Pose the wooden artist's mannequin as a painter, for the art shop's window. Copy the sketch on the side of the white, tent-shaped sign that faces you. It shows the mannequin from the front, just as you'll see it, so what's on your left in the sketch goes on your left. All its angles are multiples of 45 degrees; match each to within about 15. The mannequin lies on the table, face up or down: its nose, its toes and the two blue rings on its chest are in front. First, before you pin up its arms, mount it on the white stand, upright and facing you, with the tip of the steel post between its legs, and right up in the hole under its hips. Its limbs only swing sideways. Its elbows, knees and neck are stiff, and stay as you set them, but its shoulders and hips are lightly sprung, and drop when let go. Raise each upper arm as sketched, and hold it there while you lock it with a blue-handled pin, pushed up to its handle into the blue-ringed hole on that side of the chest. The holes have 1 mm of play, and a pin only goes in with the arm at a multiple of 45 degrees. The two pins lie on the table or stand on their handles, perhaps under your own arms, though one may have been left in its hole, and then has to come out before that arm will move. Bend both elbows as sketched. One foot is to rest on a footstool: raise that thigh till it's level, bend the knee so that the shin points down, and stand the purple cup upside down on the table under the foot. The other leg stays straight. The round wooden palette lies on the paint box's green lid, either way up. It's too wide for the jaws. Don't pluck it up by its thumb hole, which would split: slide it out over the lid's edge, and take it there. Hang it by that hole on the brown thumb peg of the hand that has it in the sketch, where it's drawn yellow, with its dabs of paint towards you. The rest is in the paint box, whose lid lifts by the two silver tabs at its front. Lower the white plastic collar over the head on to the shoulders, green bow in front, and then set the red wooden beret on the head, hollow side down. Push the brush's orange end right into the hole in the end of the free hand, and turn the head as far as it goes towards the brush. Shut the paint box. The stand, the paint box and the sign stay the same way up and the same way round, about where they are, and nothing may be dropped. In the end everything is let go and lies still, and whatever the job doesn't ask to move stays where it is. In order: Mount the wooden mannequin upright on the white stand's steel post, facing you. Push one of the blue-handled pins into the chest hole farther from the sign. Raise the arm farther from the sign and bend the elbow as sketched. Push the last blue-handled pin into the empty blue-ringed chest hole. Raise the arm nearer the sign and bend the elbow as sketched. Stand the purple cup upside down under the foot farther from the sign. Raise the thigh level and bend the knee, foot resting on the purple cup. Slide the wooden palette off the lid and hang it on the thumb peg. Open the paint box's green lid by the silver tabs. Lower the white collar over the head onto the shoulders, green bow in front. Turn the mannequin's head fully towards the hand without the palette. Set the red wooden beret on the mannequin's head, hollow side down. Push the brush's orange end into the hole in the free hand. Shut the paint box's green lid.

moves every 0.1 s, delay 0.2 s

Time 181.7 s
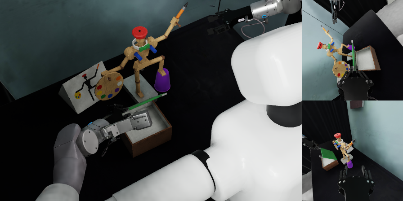C552 R549711499411545507510505599059e661672436 L484731420537552577532571437013e454664295

L513538478515500508500
L510542482515500509500
L508543486516501509500
L506540490513501507500
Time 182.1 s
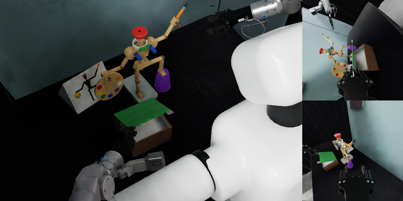C552 R549711499411545507510505599059e661672436 L488743412531535589520589458013e454667296

L505535493510500506500
L503526496508500505500
L502521497505501504500
L501512499502501502511
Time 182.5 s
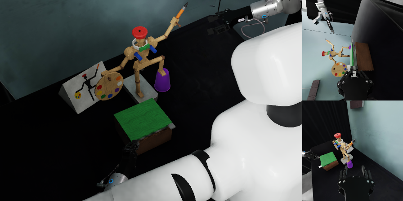C552 R549711499411545507510505599059e661672436 L490755409528519594510597478013e451677307

L501505499500500501511
L500503499500500501507e502502496
hold
hold
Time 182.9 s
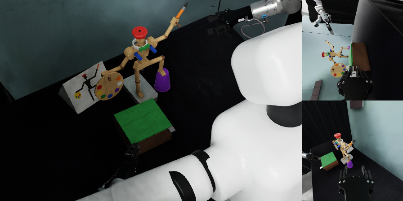C552 R549711499411545507510505599059e661672436 L491759409529516594507598481022e451681311

hold
hold
hold
hold
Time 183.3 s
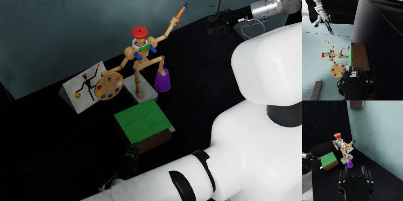C552 R549711499411545507510505599059e661672436 L490760409528516594507598481023e451681310

hold
hold
L498498492
L496497485
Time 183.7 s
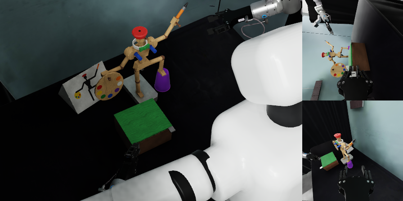C552 R549711499411545507510505599059e661672436 L490760409528516595507598481023e451681309

L495498483
L498499490
L499499492
L499498491
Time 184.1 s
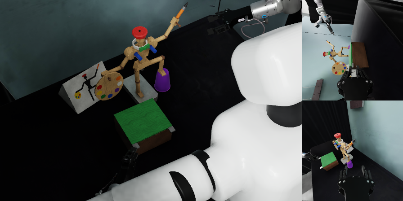C552 R549711499411545507510505599059e661672436 L488759404528516595506598481023e452679307

L499499491
L499499492
L499498492
L499499492
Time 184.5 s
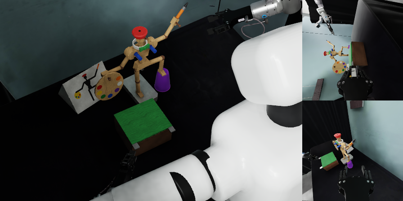C552 R549711499411545507510505599059e661672436 L488758401528516595506598481023e452678305

L500499493
L500499496
hold
hold
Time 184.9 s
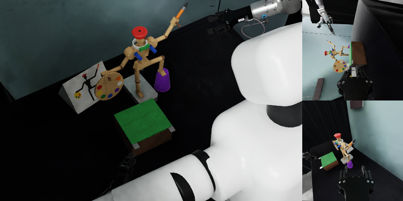C552 R549711499411545507510505599059e661672436 L487758398528516595506598481023e452677304

hold
hold
hold
hold
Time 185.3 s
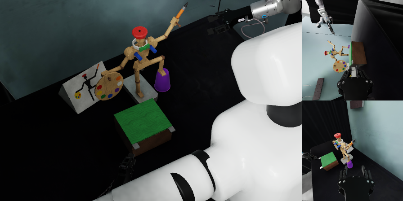C552 R549711499411545507510505599059e661672436 L487758398528516595507598481023e452677304

hold
hold
hold
hold
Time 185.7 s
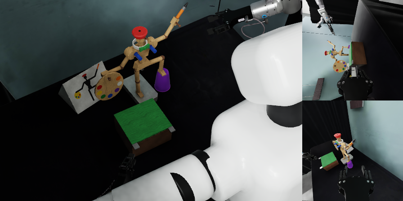C552 R549711499411545507510505599059e661672436 L487758398528516595507598481023e452677304

hold
hold
hold
hold
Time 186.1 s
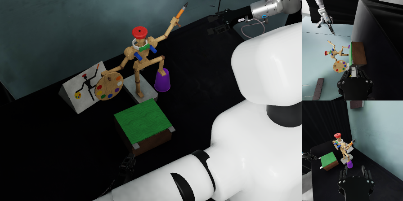C552 R549711499411545507510505599059e661672436 L487758398528516595507598481023e452677304

done
